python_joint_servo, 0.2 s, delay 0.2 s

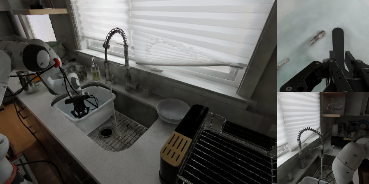R joints 30 42 7 -103 -23 117 -2, 447 256 -162, -20 -48 -85, -82 56 -12, 20. Camera 136 -553 543, 64 56 -52, 65 -76 -1
arm.servo_j([0.516, 0.741, 0.123, -1.801, -0.408, 2.041, -0.032])
arm.gripper.move(0.020)

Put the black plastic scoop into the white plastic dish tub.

arm.servo_j([0.530, 0.771, 0.114, -1.803, -0.424, 2.069, -0.002])
arm.gripper.move(0.000)
